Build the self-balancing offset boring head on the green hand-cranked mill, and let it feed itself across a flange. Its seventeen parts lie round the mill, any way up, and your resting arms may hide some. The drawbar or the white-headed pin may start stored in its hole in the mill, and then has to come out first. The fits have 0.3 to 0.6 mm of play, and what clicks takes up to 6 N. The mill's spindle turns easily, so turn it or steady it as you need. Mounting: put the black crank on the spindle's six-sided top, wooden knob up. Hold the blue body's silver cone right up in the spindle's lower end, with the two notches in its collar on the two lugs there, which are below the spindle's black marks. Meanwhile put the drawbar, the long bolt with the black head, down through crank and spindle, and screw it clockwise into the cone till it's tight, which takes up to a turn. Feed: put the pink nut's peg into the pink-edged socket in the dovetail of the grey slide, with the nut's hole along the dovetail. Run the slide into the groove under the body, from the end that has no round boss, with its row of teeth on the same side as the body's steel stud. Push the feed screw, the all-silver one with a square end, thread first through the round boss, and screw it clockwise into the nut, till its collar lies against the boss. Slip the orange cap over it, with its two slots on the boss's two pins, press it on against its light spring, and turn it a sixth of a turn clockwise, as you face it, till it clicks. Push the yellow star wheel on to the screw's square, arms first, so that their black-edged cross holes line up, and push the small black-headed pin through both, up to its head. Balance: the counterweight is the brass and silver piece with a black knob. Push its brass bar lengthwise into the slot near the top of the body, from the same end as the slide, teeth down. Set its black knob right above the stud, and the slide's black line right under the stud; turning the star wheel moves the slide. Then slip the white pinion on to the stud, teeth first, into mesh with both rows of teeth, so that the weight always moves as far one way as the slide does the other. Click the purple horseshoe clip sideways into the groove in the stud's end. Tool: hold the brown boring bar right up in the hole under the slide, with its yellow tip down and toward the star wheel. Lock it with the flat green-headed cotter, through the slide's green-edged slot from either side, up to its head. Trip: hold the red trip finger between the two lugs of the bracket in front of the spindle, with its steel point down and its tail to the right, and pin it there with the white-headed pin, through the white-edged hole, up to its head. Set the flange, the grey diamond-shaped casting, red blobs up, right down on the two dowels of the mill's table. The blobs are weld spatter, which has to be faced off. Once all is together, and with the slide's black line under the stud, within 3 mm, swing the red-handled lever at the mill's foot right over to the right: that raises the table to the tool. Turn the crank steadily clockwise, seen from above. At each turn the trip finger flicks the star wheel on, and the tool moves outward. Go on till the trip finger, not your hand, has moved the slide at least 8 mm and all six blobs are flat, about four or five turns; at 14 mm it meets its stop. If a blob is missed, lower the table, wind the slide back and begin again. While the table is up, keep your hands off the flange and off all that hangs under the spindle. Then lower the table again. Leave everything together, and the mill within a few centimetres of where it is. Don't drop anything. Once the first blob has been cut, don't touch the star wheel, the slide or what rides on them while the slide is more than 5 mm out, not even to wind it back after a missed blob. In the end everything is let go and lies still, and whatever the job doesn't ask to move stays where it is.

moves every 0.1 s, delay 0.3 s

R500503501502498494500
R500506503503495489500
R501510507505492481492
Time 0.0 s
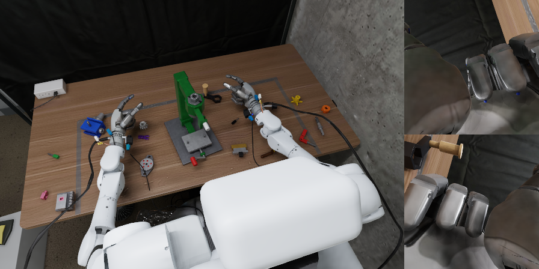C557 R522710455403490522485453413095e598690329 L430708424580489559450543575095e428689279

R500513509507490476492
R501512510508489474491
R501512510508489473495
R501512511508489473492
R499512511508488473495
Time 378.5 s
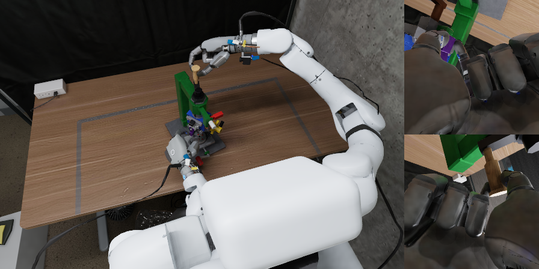C557 R491653414449576461560500420018e610652358 L486711387534560572410499543009e461698247

L499490503
L499490503
L499490503
L499490503503500500494
L499491503503500500494
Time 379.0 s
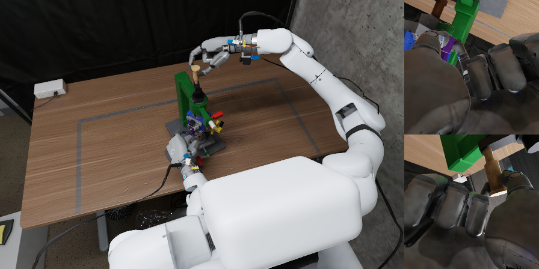C557 R491653414449576461560500420018e610652358 L486710387533561572410499543009e462698247

L499491503
L499491503
L499491503
L499493502
L499496501501500500494
L499499500
L499499500500500500494
L499499500500500500523
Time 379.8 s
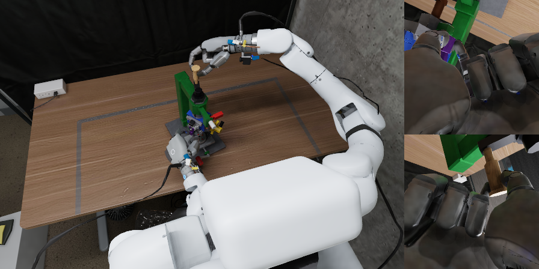C557 R491653414449576461560500420018e610652358 L486710387533560573410498543009e462698247

L499499500500500500523
L499499500500500500515
hold
hold
hold
hold
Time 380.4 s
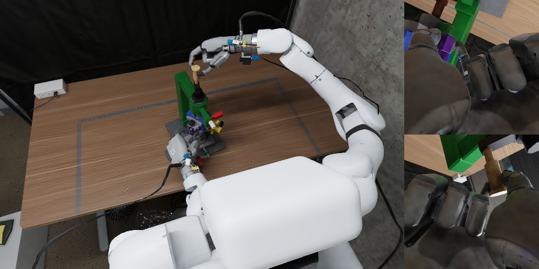C557 R491653414449576461560500420018e610652358 L486710387534560573410498543026e461698245

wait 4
L493500490
R500500499 L487500480
L484501472503502507500
L485501469505505513500
L491505475507509521505
L497506482509512527505
L502509486509514530505
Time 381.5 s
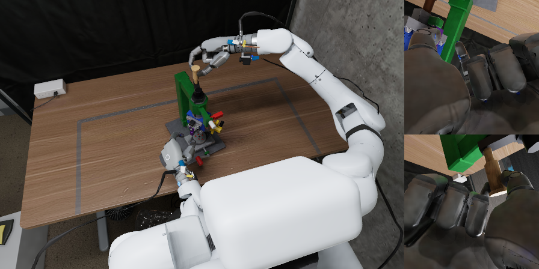C557 R491653414448576461560500420018e610652358 L480709378530559575412488545026e453694239

L506511487507514530500
L507512489506514529505
L508513490505514529500
L509514491504513531505
L510515491503513531500
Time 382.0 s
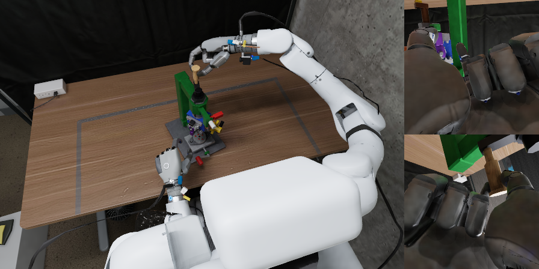C557 R491653414448576461560500420018e610652358 L480710371517559579441442556034e434686236

L511517491502512530500
L511519492502511531500
L512520493502510531505
L512520493501510531505
L514521494501509531500
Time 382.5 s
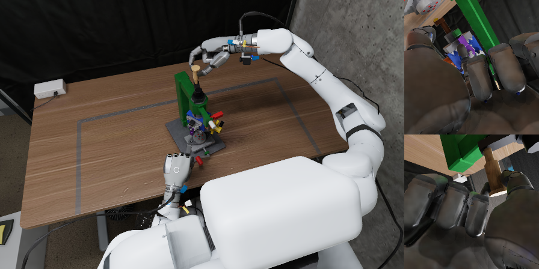C557 R491653414448576461560500420018e611652358 L486716367501558581494419558038e422680241

L516522494502508532500
L517524494502507532500
L518524495501506531500
L519525496502505531500
L522523496503505531500
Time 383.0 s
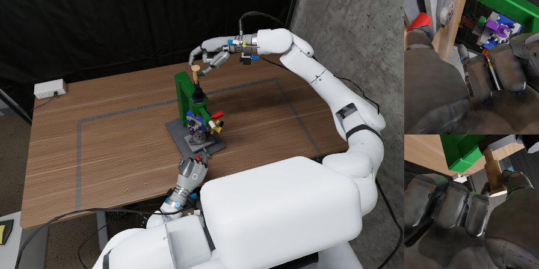C557 R491653414448576461560500420018e611652358 L493725364482549585548429551042e418679245

L519519496503504524500
L516514497502502517500
L509509498501501509500
L505505498
L502502499
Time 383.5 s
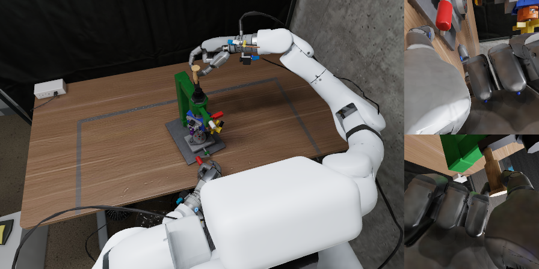C557 R491653414448576461560500420018e611652358 L501735363467532589579458544042e420681248

L501503499
L501503499
L501503499
L502502498
L502502498
L501502499
L501502499
L501502499
L497502508
L492503516
L491497520499500500500
L492491519
L501482513
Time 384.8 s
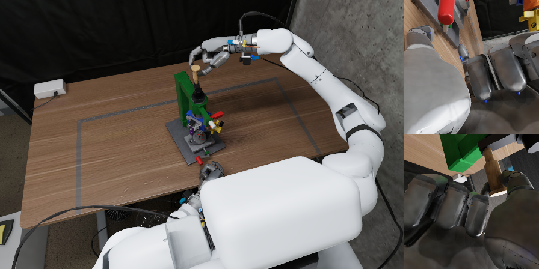C557 R491653414448576461560500420018e611652358 L501736366467532589580460544042e421682250

L506479509
L511477508
L514475510
L518475512502501498500
L519478512
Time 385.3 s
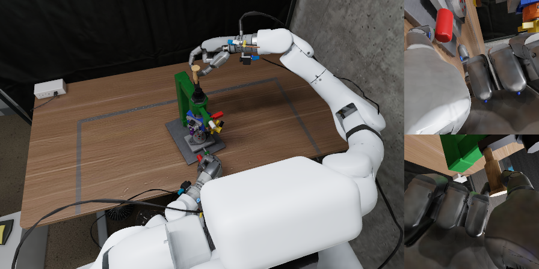C557 R491653414448576461560500420018e611652358 L501732370467534588581462545042e420683253

L519483512
L520485513
L519488511
L517490510
L514492508
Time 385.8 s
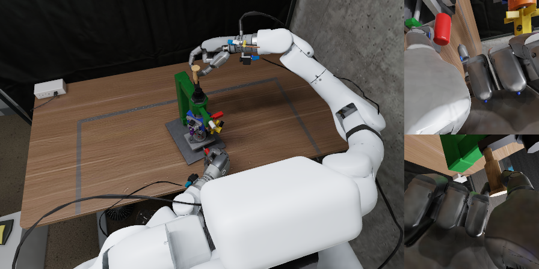C557 R491653414448576461560500420018e611652358 L509726375467534588581461545042e423686257

L513493508
L512493507
L512493507
L511493507
L510494506
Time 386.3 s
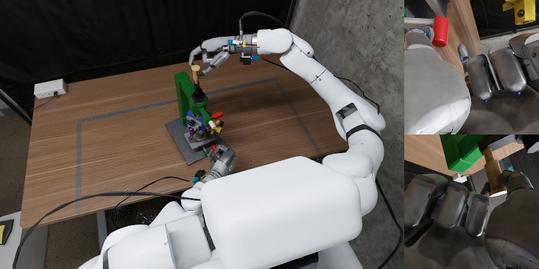C557 R491653414448576461560500420018e611652358 L514726378467534588581461545042e428690260

L509493505
L509493506
L510493506
L509492506
L507491504
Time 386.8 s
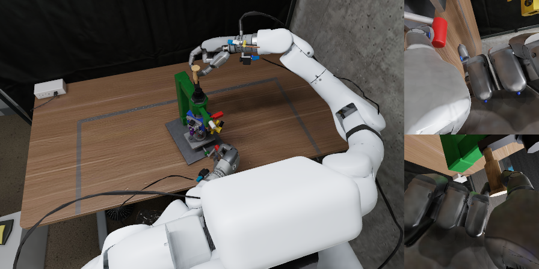C557 R491653414448576461560500420018e611652358 L517728380467534588581462545042e431691262

L505490503
L505489503
L505489503
L505489503
L505489503
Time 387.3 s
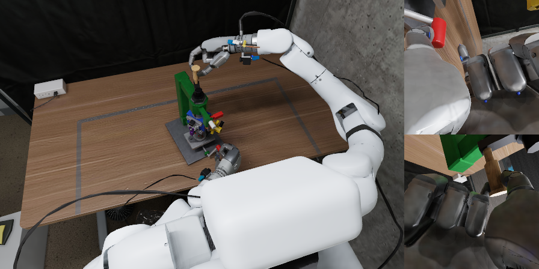C557 R491653414448576461560500420018e611652358 L518729380467534588581462545042e431691261

L505489503
L504489503
L497486499
L489483494
L478490487498494498500
L473502482494490498500
L484503485495493498500
L486504487496494498500
L485504488495492498500
L485504488495492498500
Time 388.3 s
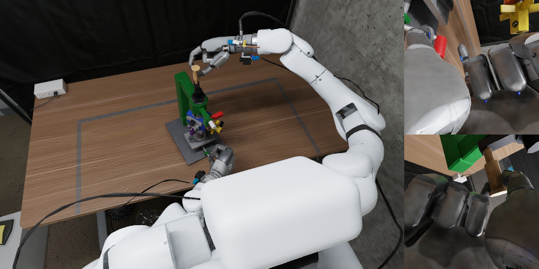C557 R491653414448576461560500420018e611652358 L510725375461538584575461553042e428689257

L489503490496494498500
L493503493498497499500
L494502494498497499500
L493501495498497499500
L494501495498497499500
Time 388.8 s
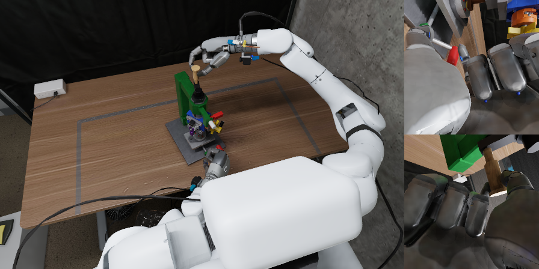C557 R491653414448576461560500420018e611652358 L504727371453544577568462563042e428688252

L494502495498497499500
L494502495498497499500
L494501495498497499500
L496500497
hold
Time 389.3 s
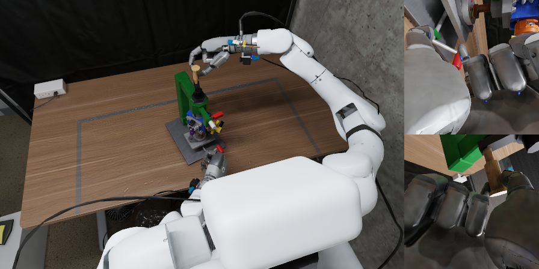C557 R491653414448576461560500420018e611652358 L501728369450547572564464568042e428688250

hold
hold
R502500502
R505501503
R513501502
R519501502
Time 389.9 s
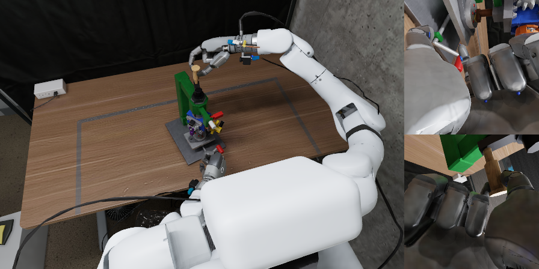C557 R491653414449576461560500420018e612651357 L500728368449548572563464569042e428688250

R524501498
R526501495
R525501490
R523501487
R520501483
